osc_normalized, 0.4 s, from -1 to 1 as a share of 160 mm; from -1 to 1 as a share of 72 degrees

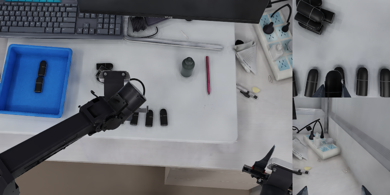R 233 -374 112, 94 -31 -11, -30 -95 11, 57. L 330 75 89, 46 4 -88, 7 -100 0, 19. Camera -1 -39 1110, 33 3 -94, 10 -99 0

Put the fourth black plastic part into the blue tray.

[0.000, 0.000, 0.000, 0.000, 0.000, 0.000, -0.28, 0.008, 0.302, -0.008, 0.000, -0.002, -0.002, 0.83]
